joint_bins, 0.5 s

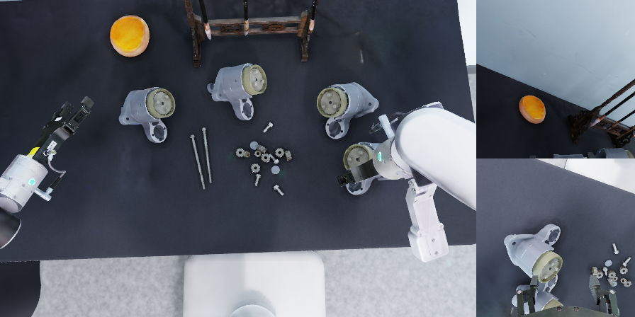R joints 111 45 -119 -100 -15 -57 59, 391 -187 180, 0 0 -100, -38 92 0, 69. L joints -23 82 56 -100 -115 -7 -8, 499 363 168, 88 -30 -36, -3 -80 60, 69. Camera 294 10 868, 16 5 -99, 4 -100 -4

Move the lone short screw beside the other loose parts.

124 165 132 135 90 90 108 255 128 128 128 128 128 128 128 255
